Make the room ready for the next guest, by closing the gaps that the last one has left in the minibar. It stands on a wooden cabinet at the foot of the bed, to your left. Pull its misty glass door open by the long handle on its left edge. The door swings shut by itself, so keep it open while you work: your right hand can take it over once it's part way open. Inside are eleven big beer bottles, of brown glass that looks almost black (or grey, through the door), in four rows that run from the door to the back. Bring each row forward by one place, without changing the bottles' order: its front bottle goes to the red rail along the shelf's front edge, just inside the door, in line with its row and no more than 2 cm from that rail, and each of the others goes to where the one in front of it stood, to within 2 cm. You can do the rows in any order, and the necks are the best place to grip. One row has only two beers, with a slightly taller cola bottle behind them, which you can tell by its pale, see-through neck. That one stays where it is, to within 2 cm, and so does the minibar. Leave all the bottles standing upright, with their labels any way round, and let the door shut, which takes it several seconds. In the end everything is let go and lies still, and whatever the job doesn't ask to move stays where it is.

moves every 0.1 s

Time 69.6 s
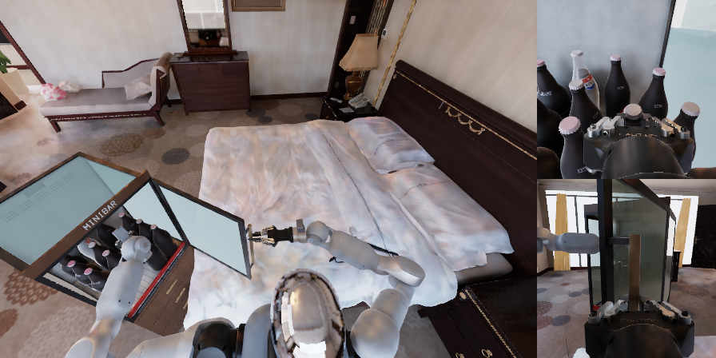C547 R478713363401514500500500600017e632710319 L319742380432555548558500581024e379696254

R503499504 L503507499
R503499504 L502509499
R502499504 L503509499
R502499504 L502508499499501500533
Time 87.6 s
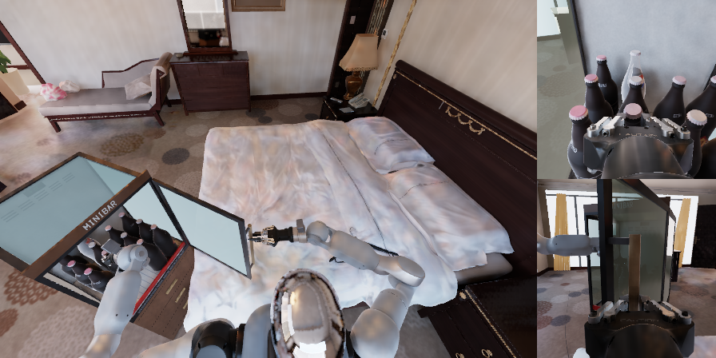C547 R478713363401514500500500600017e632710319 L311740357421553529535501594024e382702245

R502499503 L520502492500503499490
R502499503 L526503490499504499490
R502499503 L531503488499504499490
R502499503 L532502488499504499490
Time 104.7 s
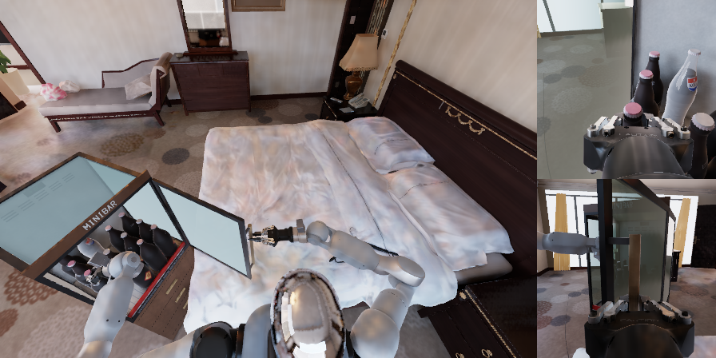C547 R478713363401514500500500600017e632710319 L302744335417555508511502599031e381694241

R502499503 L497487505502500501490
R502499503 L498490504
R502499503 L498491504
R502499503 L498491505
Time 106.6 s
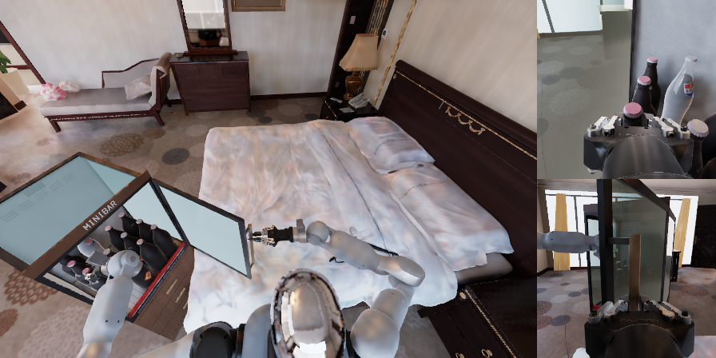C547 R478713363401514500500500600017e632710319 L302740335416554509511501599031e382694240

R502499503 L512501496
R502499503 L517501495500503499490
R502499503 L519502493499504499490
R502499503 L521501492499504499490e507497483
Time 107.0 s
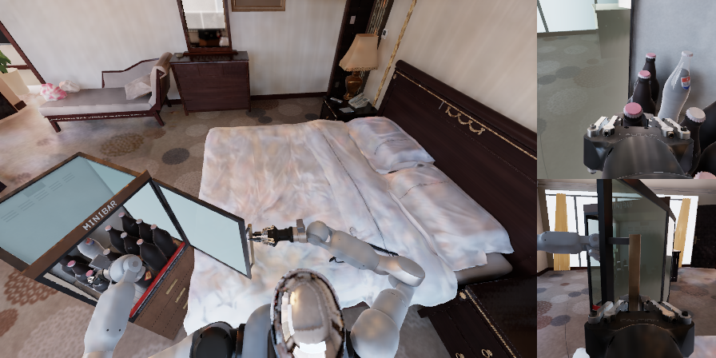C547 R478713363401514500500500600017e632710319 L308740333417555512515501599031e384695235

R502499503 L522501492500504500490e507495483
R502499503 L523501492500504500490
R502499503 L522502493500504499490
R502499503 L515501495
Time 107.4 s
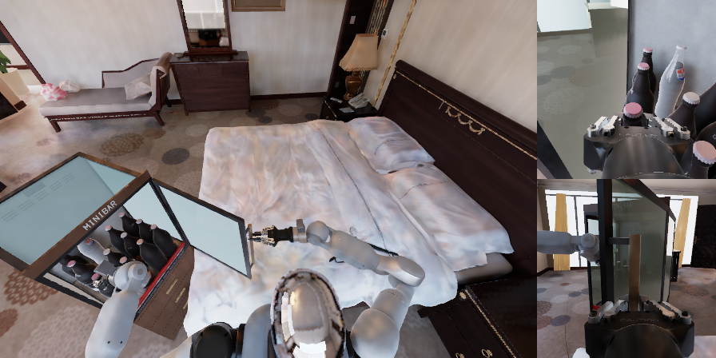C547 R478713363401514500500500600017e632710319 L316741330418555516520501598031e387695228

R502499503 L512500495
R502499503 L513500495500502500490
R502499503 L513501495
R502499503 L511502496499502500490e503492492
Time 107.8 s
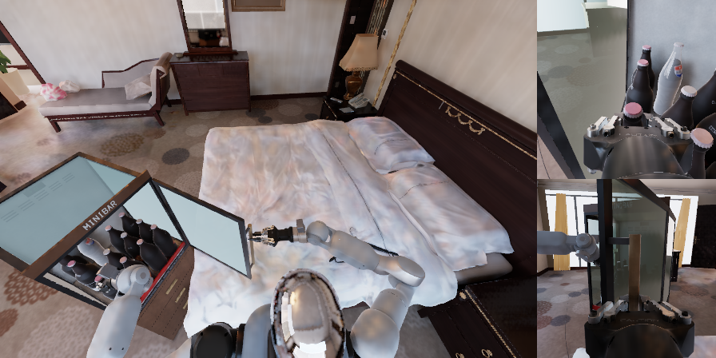C547 R478713363401514500500500600017e632710319 L319740328418555518522500598031e388695225

R502499503 L509501497e503490494
R502499503 L509501496500501499490
R502499503 L507501497
R502499503 L506502497500501499490
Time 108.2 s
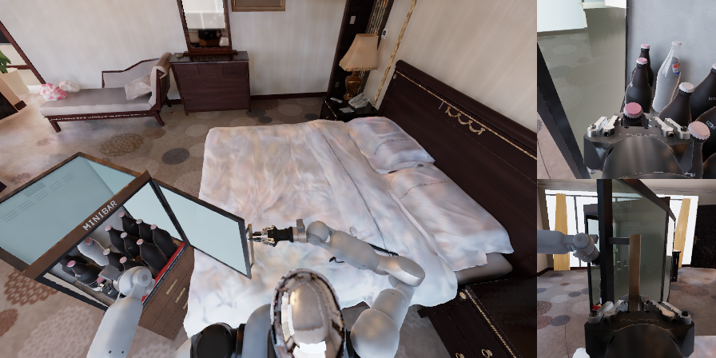C547 R478713363401514500500500600017e632710319 L322740327419555519523501597031e389693223

R502499503 L507502497
R502499503 L506502497e502491495
R502499503 L504501498e501490497
R502499503 L502501499
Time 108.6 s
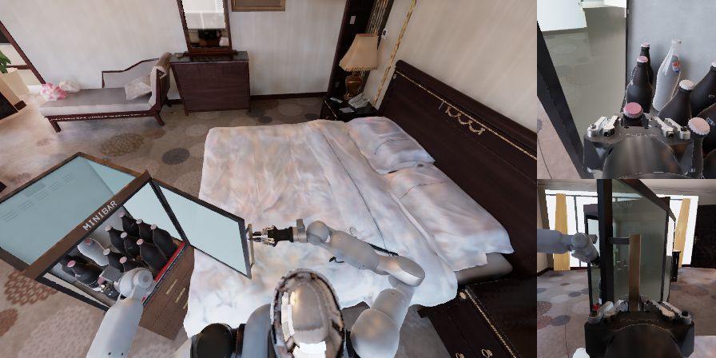C547 R478713363401514500500500600017e632710319 L324740326419555519524501597031e389691222

R502499503
R502499503 L502502500
R502499503 L502502499
R502499503 L501501499
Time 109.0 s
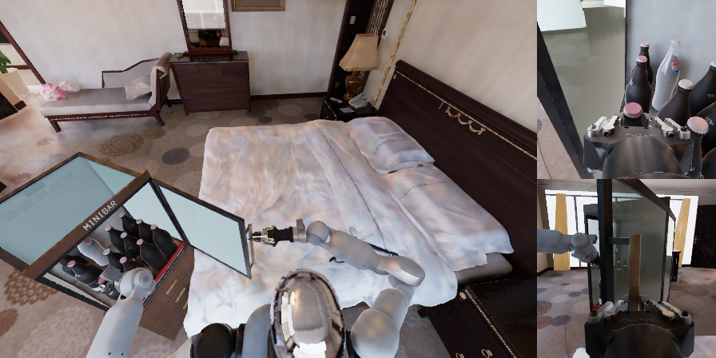C547 R478713363401514500500500600017e632710319 L324741326419556519524501597031e389691222

R502499503
R502499503
R502499503
R502499503
R502499503
R502499503
R502499503
R502499503
R502499503 L500502500
R502499503 L500504500
R502499503 L500507500
R502499503 L500508499
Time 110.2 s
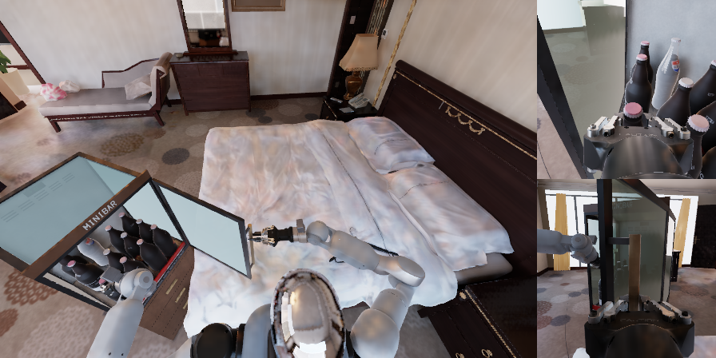C547 R478713363401514500500500600017e632710319 L324742326419556520524500597031e389690222

R502499503 L499507499
R502499503 L499506500e499492501
R502499503 L499504500499501500526e499491501
R502499503 L500502500499501500526
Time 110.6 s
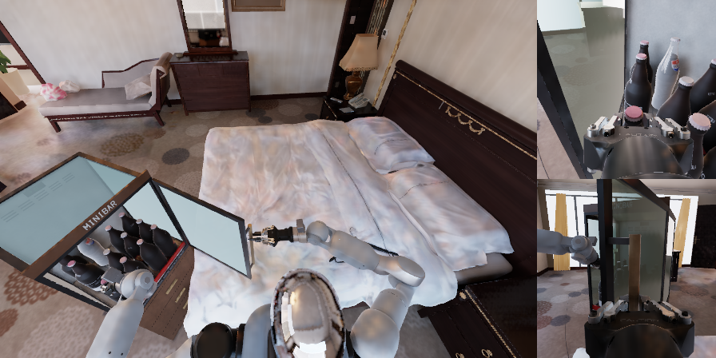C547 R478713363401514500500500600017e632710319 L323741327419554521525500597040e389689222

R502499503 L501504499499500500523
R502499503 L504513495498500498508
R502499503 L498510497498500497500
R502499503 L491505498497500497500
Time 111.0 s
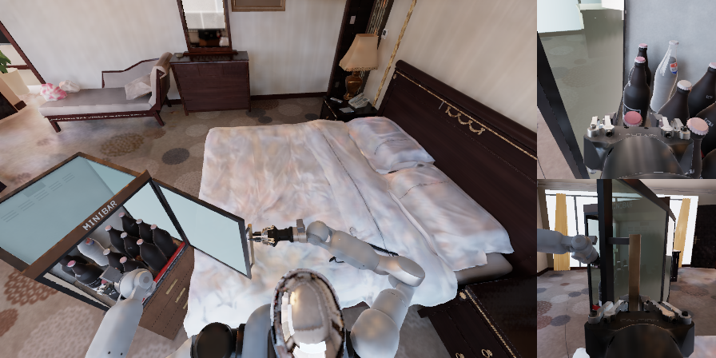C547 R478713363401514500500500600017e632710319 L323741327419554521525500597056e389688222

R502499503 L478495504498498499500
R502499503 L471492509500496499500
R502499503 L475495507500496499500
R502499503 L475499508499493499500
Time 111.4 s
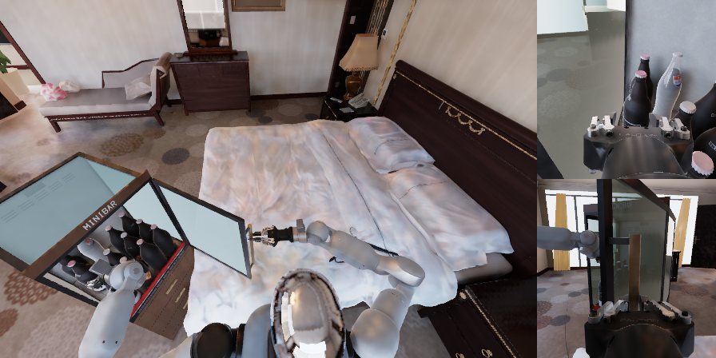C547 R478713363401514500500500600017e632710319 L312736331418554517520500598056e385689230

R502499503 L472502512499491499500
R502499503 L471501515499491499500
R502499503 L471502512499491499500
R502499503 L473502512499491499500
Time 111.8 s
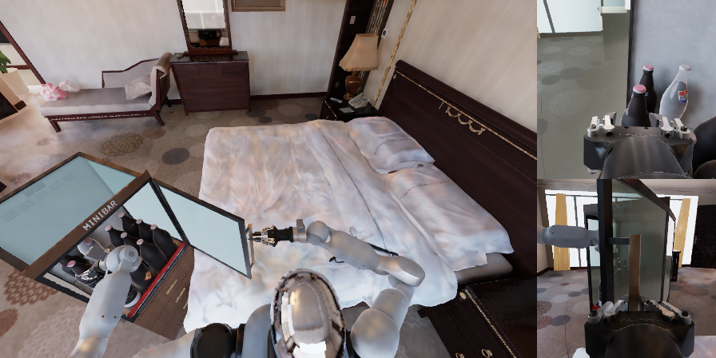C547 R478713363401514500500500600017e632710319 L301734338416554508509499600056e380688244

R502499503 L476503509498492499500
R502499503 L480504506498494499500
R502499503 L489505501499496499500
R502499503 L492505500499497499500
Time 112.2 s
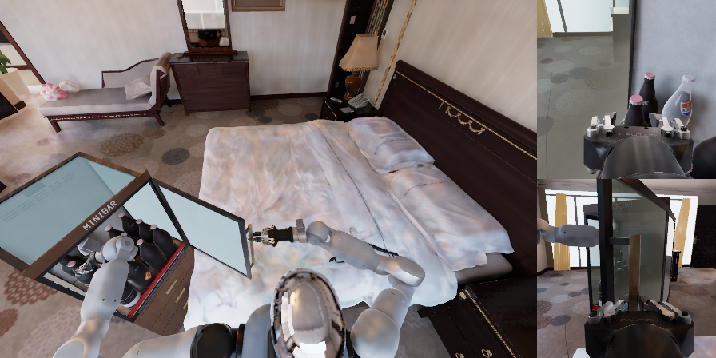C547 R478713363401514500500500600017e632710319 L295733342416554502502500600056e378686253

R502499503 L492505502499497499500
R502499503 L491505503499497500500
R502499503 L492505501499497500500
R502499503 L494506500498497499500
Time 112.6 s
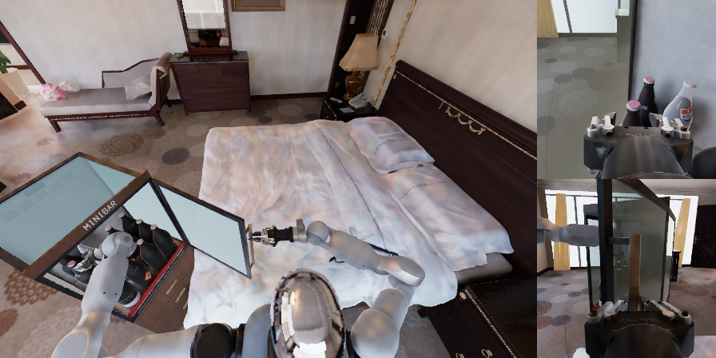C547 R478713363401514500501500600017e632710319 L291733344415553499498499600056e378686258

R502499503 L494506500498498499500
R502499503 L494506501498498499500
R502499503 L494506500
R502499503 L497506499
